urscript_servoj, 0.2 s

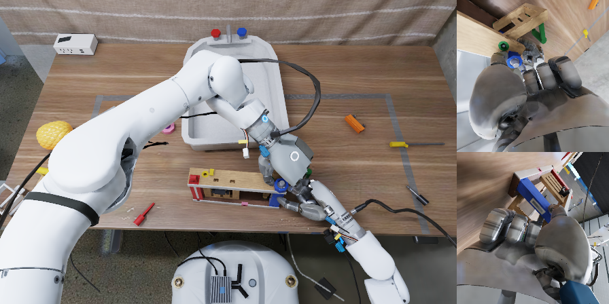R joints -78 -23 1 -89 2 38 23, 417 -121 92, 10 96 -26, -99 11 2, 18, tips -47 -148 232, -45 -173 232, -20 -142 134, 1 -143 131, 21 -149 123. L joints -29 6 93 -53 73 -73 35, 421 -116 148, 14 -6 -99, -33 -94 1, 32, tips -66 145 219, -66 188 220, -32 149 122, -11 150 120, 9 156 112. Camera 158 9 845, 46 1 -89, -1 -100 -1
servoj([-1.3533, -0.3997, 0.0119, -1.5584, 0.0359, 0.6569, 0.4027]) # right
rq_move(207) # right
set_thumb([-0.047, -0.148, 0.232]) # right
set_index([-0.045, -0.173, 0.232]) # right
set_middle([-0.020, -0.142, 0.134]) # right
set_ring([0.001, -0.143, 0.131]) # right
set_little([0.021, -0.149, 0.123]) # right
servoj([-0.5019, 0.1125, 1.6160, -0.9225, 1.2746, -1.2688, 0.6054]) # left
rq_move(169) # left
set_thumb([-0.066, 0.145, 0.219]) # left
set_index([-0.066, 0.188, 0.220]) # left
set_middle([-0.032, 0.149, 0.122]) # left
set_ring([-0.011, 0.150, 0.120]) # left
set_little([0.009, 0.156, 0.112]) # left

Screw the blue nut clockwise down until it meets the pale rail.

rq_move(255) # right
set_thumb([-0.046, -0.148, 0.232]) # right
servoj([-0.5027, 0.1127, 1.6170, -0.9234, 1.2745, -1.2684, 0.6054]) # left
rq_move(137) # left
set_ring([-0.011, 0.151, 0.120]) # left
